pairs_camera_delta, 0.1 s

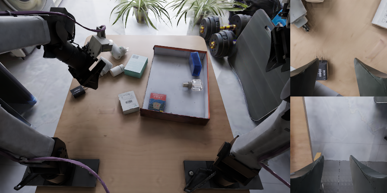R 394 -90 522, 1 20 98, 100 1 -1, 44. L -190 -58 618, 39 29 87, 61 63 -48, 61. Camera 547, 0 -58 -82

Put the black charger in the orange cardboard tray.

R: position x=+0 y=+0 z=+0 rotation rx=-0.1 ry=+0.0 rz=+0.0 grip=+1 | L: position x=-51 y=+1 z=-5 rotation rx=+3.4 ry=+4.5 rz=-0.6 grip=+1
